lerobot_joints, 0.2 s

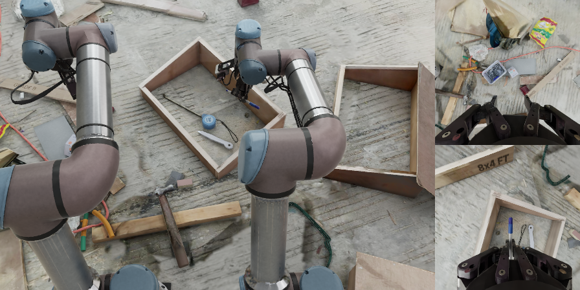R joints 94 -61 76 -105 -90 -49, 672 -57 169, 0 0 -100, -81 58 0, 8. L joints 101 -76 73 -87 -89 70, 562 480 336, 0 0 -100, 86 51 0, 69. Camera -289 24 1305, 56 1 -83, 1 -100 0
{"right_j1.pos": 94.4, "right_j2.pos": -60.9, "right_j3.pos": 76.1, "right_j4.pos": -104.6, "right_j5.pos": -90.2, "right_j6.pos": -49.4, "right_grip.pos": 9, "left_j1.pos": 100.7, "left_j2.pos": -75.7, "left_j3.pos": 72.6, "left_j4.pos": -87.1, "left_j5.pos": -89.5, "left_j6.pos": 70.1, "left_grip.pos": 79}

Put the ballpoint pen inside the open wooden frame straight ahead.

{"right_j1.pos": 96.1, "right_j2.pos": -59.7, "right_j3.pos": 74.6, "right_j4.pos": -104.4, "right_j5.pos": -90.2, "right_j6.pos": -50.7, "right_grip.pos": 0, "left_j1.pos": 100.7, "left_j2.pos": -75.7, "left_j3.pos": 72.6, "left_j4.pos": -87.1, "left_j5.pos": -89.5, "left_j6.pos": 70.1, "left_grip.pos": 79}
